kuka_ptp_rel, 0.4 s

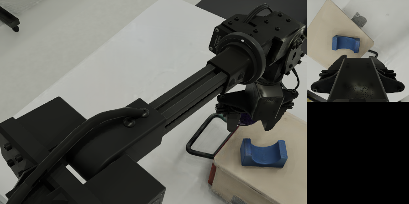R joints -4 10 0 1 78 131, 344 -26 178, 1 1 -100, -70 72 0, 39. Camera 19 -123 619, 48 39 -79, 63 -77 0

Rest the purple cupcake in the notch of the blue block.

PTP_REL {A1 -4.31, A2 -0.87, A3 0.94, A4 0.15, A5 0.23, A6 -0.47}
GRIP(31.7)
